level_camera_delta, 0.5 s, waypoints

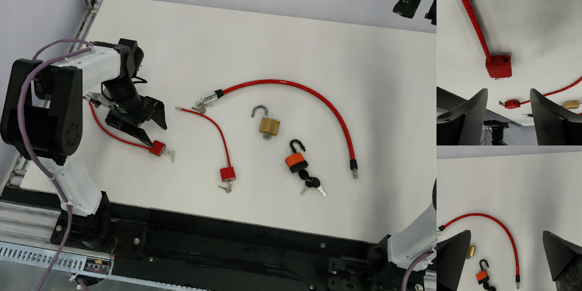R 399 514 589, -7 53 84, 97 22 -6, 90. L -155 811 487, 15 99 -7, 48 -1 87, 52. Camera 867, 1 87 49, 100 -1 0

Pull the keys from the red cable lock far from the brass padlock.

R460528485499488498492 L494525482495493500499
